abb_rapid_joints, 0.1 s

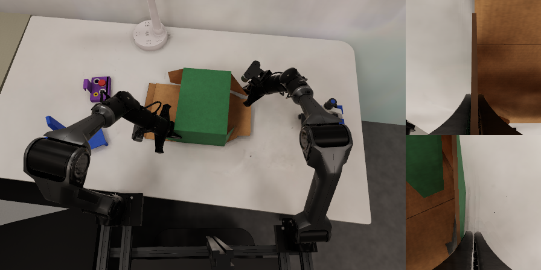R joints 3 126 -91 48 44 -84, 479 -101 43, 26 54 -80, 89 -46 -2, 0. L joints -9 97 -47 -47 57 -67, 256 122 73, 0 -58 -82, 100 1 -1, 3. Camera -23 2 878, 34 4 -94, 12 -99 0
T_ROB_R: MoveAbsJ [2.8,126.2,-90.8,47.7,44.4,-84.3], vmax, fine, tool0;
T_ROB_R: g_MoveTo 0.0;
T_ROB_L: MoveAbsJ [-8.9,96.6,-47.2,-47.3,56.8,-67.0], vmax, fine, tool0;
T_ROB_L: g_MoveTo 2.6;

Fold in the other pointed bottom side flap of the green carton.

T_ROB_R: MoveAbsJ [7.0,120.7,-80.9,53.2,38.8,-88.3], vmax, fine, tool0;
T_ROB_L: MoveAbsJ [-8.9,96.6,-47.2,-47.3,56.9,-67.0], vmax, fine, tool0;
T_ROB_L: g_MoveTo 0.0;
